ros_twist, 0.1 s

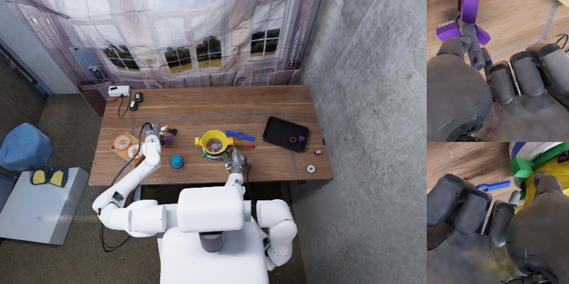R 415 -96 123, 42 39 -82, -67 74 1, 30, tips -50 -147 230, -49 -186 232, -17 -148 130, 6 -146 128, 25 -145 122. L 557 280 125, 2 9 -100, 85 52 6, 16, tips -75 153 217, -77 178 218, -37 148 124, -17 150 123, 3 155 118. Camera -130 -5 1335, 46 -2 -89, -5 -100 -1

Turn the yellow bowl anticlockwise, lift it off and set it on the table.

right_twist: {linear: {x: 0.000, y: 0.000, z: 0.000}, angular: {x: 0.00, y: 0.00, z: 0.00}}
right_gripper: {position: 0.032}
right_thumb: {thumb_x: 0.000, thumb_y: 0.000, thumb_z: 0.000}
right_index: {index_x: 0.000, index_y: 0.000, index_z: 0.000}
right_middle: {middle_x: 0.000, middle_y: 0.000, middle_z: 0.000}
right_ring: {ring_x: 0.000, ring_y: 0.000, ring_z: 0.000}
right_little: {little_x: 0.000, little_y: 0.000, little_z: 0.000}
left_twist: {linear: {x: 0.039, y: 0.089, z: -0.079}, angular: {x: 0.09, y: 0.19, z: 0.49}}
left_gripper: {position: 0.000}
left_thumb: {thumb_x: 0.000, thumb_y: 0.000, thumb_z: 0.000}
left_index: {index_x: 0.000, index_y: 0.000, index_z: 0.000}
left_middle: {middle_x: 0.000, middle_y: 0.000, middle_z: 0.000}
left_ring: {ring_x: 0.000, ring_y: 0.000, ring_z: 0.000}
left_little: {little_x: 0.000, little_y: 0.000, little_z: 0.000}
